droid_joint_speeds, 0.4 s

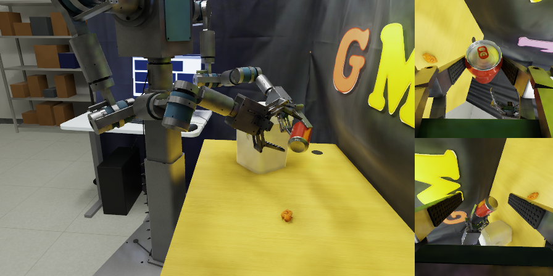R joints 108 -94 -58 -90 50 86 21, 542 -220 351, 63 64 -44, -35 -26 -90, 92. L joints -95 -100 136 -92 3 39 -93, 569 -66 306, 61 -65 -45, 35 -29 89, 64. Torso joints 248. Base. Camera 591 -1022 620, -34 88 -34, 93 36 0

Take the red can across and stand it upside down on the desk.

[-0.10, -0.21, 0.17, 0.02, 0.24, 0.03, 0.20, 0.01, 0.09, -0.14, -0.07, 0.01, -0.08, -0.28, -0.33, 0.76, 0.000, 0.000, 0.000, 0.000]
